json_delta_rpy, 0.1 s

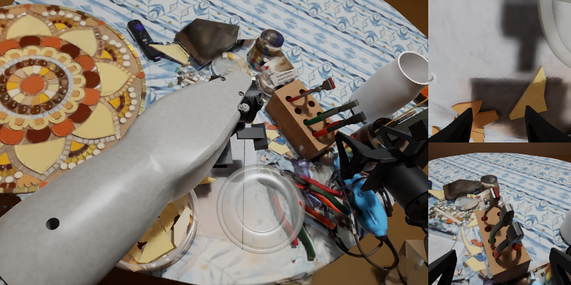R 437 -238 182, 92 1 -38, 0 -100 -4, 89. L 497 15 44, 4 3 -100, -99 13 -3, 50. Camera 278 165 629, 36 -28 -89, -23 -95 20

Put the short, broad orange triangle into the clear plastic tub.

{"left": {"position": {"x": 10.7, "y": 3.2, "z": 2.5}, "rotation": {"roll": -0.8, "pitch": -0.2, "yaw": 1.8}, "grip": 0.72}}
